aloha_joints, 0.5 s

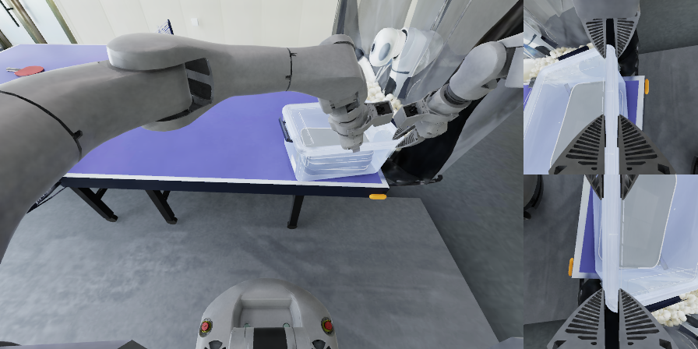R joints 84 -68 -155 -102 12 -18 42, 600 -442 190, 40 -7 -91, 91 13 39, 22. L joints -35 -3 92 -76 -59 56 -2, 577 -285 192, 42 -46 -78, -90 -12 -41, 21. Base. Head 0 49. Camera 49 25 650, 66 -1 -75, -1 -100 0
[-0.605, -0.051, 1.606, -1.332, -1.026, 0.969, -0.041, 0.17, 1.470, -1.188, -2.711, -1.773, 0.215, -0.316, 0.738, 0.18, 0.000, 0.000, 0.000, -0.002, 0.848]

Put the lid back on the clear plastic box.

[-0.596, -0.051, 1.613, -1.328, -1.020, 0.959, -0.038, 0.00, 1.458, -1.187, -2.711, -1.772, 0.216, -0.317, 0.727, 0.00, 0.000, 0.000, -0.001, -0.002, 0.846]
